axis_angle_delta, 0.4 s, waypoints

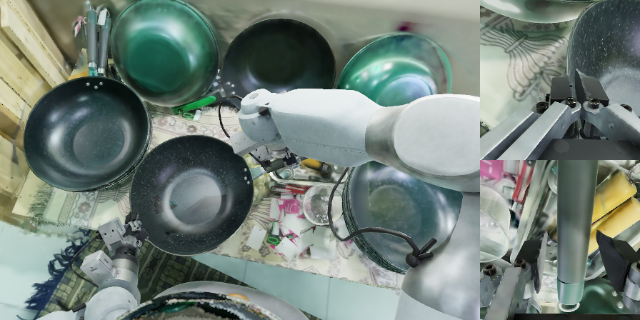R 511 -79 113, 18 -30 -94, 88 47 2, 43. L 303 307 79, 80 26 -54, 47 -83 29, 6. Camera 131 -7 939, 39 7 -92, 19 -98 0

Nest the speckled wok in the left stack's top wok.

right position: -0.3 0.6 1.8; rotation: 0.84 0.49 -0.22 1.2; gripper: 4.4
left gripper: 0.0
